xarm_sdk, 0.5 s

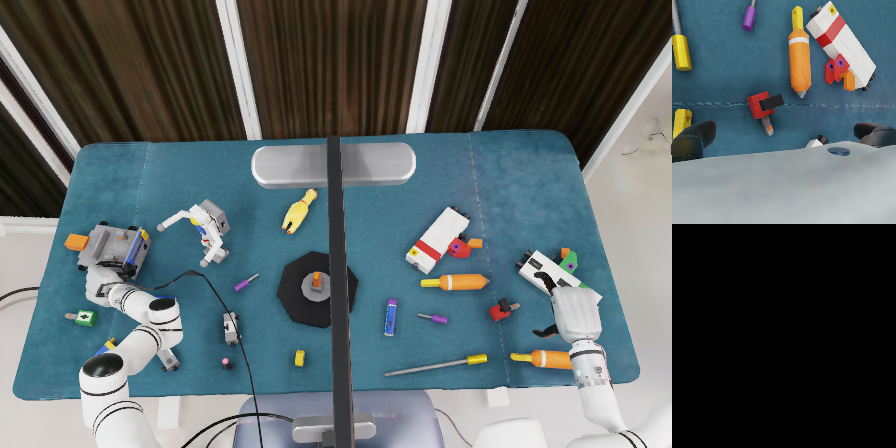R 345 -441 160, 46 42 -78, 88 -7 48, 106, tips -15 67 144, -23 161 147, -24 69 86, -40 74 74, -55 78 62. L 540 471 60, 72 -25 -64, 28 96 -6, 7, tips -14 99 112, 3 110 146, 10 72 83, 28 75 80, 45 79 71. Camera -43 0 1238, 49 -2 -87, -6 -100 -1
right.set_servo_cartesian([344.8, -440.5, 159.5, 148.7, -23.9, 99.0])
right.set_gripper_position(850)
right.move_thumb(-15.0, 67.3, 143.7)
right.move_index(-22.8, 160.9, 147.0)
right.move_middle(-23.8, 68.8, 85.9)
right.move_ring(-39.5, 74.4, 73.5)
right.move_little(-55.4, 77.6, 62.1)
left.set_servo_cartesian([540.3, 471.5, 60.5, -174.4, 49.6, 168.2])
left.set_gripper_position(54)
left.move_thumb(-13.6, 98.8, 111.6)
left.move_index(2.9, 110.2, 146.4)
left.move_middle(10.2, 72.4, 83.3)
left.move_ring(28.4, 75.3, 79.8)
left.move_little(45.0, 79.3, 70.7)

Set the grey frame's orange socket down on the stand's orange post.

right.set_gripper_position(845)
left.set_servo_cartesian([524.9, 469.2, 61.0, -174.2, 49.5, 169.7])
left.set_gripper_position(0)
left.move_thumb(-13.8, 99.4, 110.0)
left.move_index(2.9, 108.7, 145.8)
